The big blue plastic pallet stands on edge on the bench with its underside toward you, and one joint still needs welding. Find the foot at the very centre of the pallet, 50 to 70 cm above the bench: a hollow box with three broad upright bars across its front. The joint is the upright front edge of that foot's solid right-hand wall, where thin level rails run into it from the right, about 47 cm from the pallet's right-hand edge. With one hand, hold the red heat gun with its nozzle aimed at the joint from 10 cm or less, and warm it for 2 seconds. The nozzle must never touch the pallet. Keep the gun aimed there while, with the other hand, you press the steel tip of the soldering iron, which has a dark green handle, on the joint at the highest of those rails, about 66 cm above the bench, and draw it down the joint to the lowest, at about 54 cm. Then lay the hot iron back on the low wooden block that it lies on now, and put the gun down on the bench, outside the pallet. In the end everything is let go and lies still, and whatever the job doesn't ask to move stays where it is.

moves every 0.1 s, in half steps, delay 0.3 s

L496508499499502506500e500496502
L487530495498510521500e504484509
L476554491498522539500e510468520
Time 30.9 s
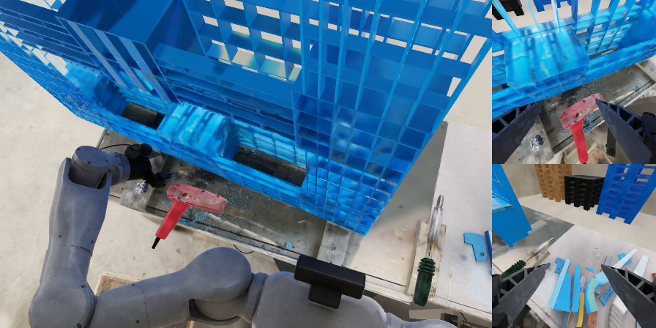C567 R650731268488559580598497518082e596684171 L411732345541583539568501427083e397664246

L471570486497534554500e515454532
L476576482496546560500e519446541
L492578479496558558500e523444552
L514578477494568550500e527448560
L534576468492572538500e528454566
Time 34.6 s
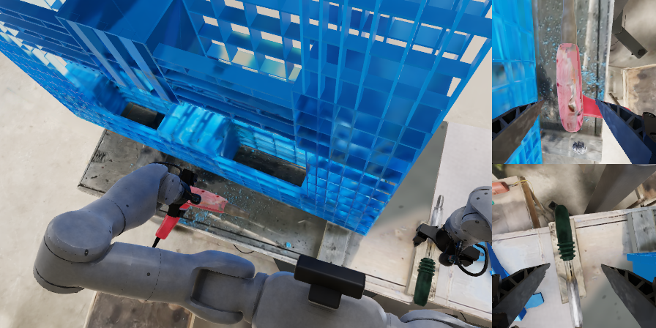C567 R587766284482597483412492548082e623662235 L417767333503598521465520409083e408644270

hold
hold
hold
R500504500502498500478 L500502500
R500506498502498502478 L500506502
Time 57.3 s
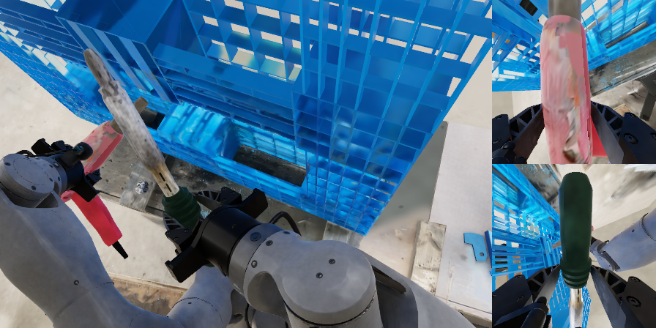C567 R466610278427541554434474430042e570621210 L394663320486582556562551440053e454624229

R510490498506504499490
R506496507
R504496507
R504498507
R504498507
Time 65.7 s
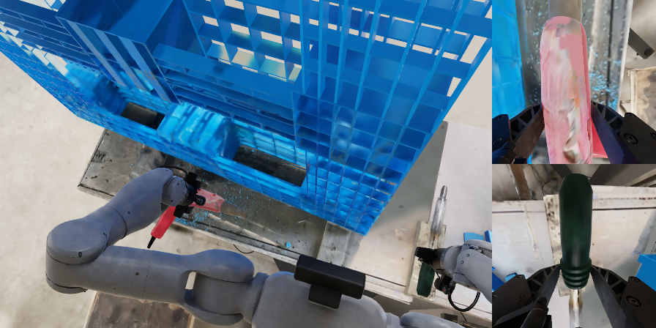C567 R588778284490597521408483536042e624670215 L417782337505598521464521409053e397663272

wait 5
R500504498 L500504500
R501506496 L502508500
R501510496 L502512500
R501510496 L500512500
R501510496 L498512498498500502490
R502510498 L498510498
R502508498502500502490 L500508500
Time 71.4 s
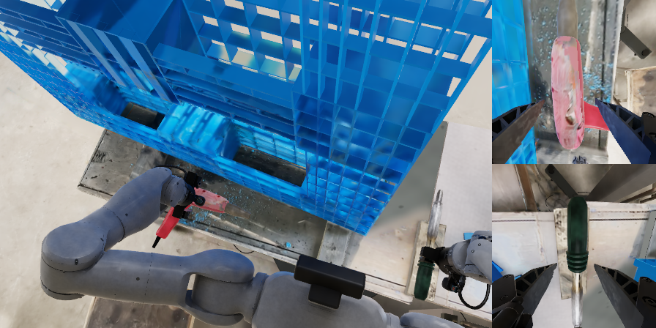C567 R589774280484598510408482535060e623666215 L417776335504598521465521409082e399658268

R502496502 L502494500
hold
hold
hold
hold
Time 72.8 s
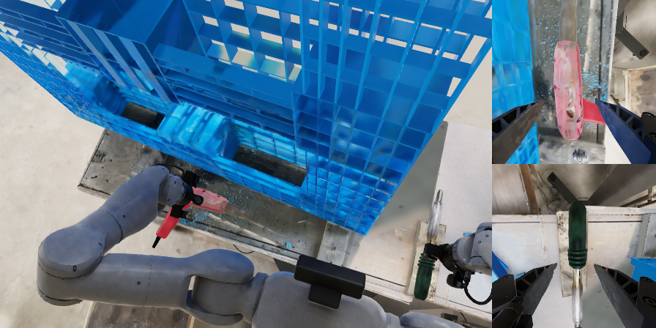C567 R590771281483598506408482535060e622665216 L417772334504598520464521409082e400655266

done
